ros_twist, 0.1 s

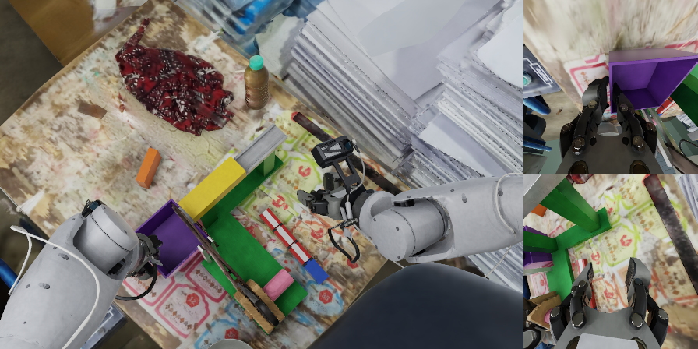R 367 -240 51, 70 11 -70, -20 -92 -34, 58. L 462 79 43, 1 -14 -99, 8 -99 14, 4. Camera 205 23 998, 25 -21 -95, -64 -77 0

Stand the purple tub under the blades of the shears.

right_twist: {linear: {x: -0.065, y: 0.115, z: 0.008}, angular: {x: 0.28, y: 0.63, z: 0.04}}
right_gripper: {position: 0.056}
left_twist: {linear: {x: 0.000, y: 0.003, z: 0.005}, angular: {x: 0.00, y: 0.00, z: 0.00}}
left_gripper: {position: 0.000}
